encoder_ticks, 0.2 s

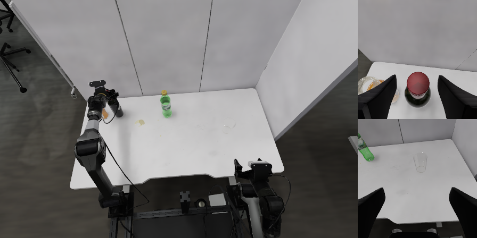R joints -4 1 -29 3 65 0, 103 -303 249, 86 3 -51, -2 -100 -9, 99. L joints 6 112 -93 -1 25 0, 559 381 223, 76 10 -64, 13 -99 0, 63. Camera -136 -6 1068, 51 -1 -86, -6 -100 -3
2000,2055,1721,2084,2786,2047,99,2120,3323,988,2040,2329,2054,63

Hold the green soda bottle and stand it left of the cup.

2000,2055,1721,2084,2786,2047,99,2119,3293,1013,2038,2330,2054,64
